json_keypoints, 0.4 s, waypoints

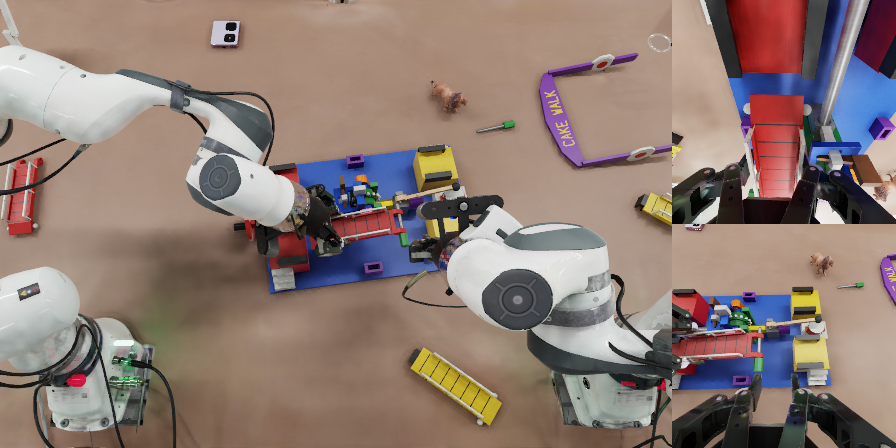R 176 -164 230, 49 4 -87, 13 -99 3, 36. L 234 9 129, 8 -53 -85, 99 15 0, 52. Camera -94 15 1027, 35 1 -94, 1 -100 -1
{"right": {"points": [117.9, -169.3, 334.5, 172.4, -136.2, 228.9, 179.9, -192.1, 230.4]}, "left": {"points": [224.6, 72.6, 230.8, 269.9, 14.5, 129.4, 198.4, 3.9, 129.3]}}

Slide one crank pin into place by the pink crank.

{"right": {"points": [116.2, -174.7, 337.7, 171.5, -142.0, 232.6, 179.3, -197.6, 234.4]}, "left": {"points": [218.9, 71.3, 226.8, 243.0, 11.2, 124.5, 211.0, 6.8, 124.7]}}
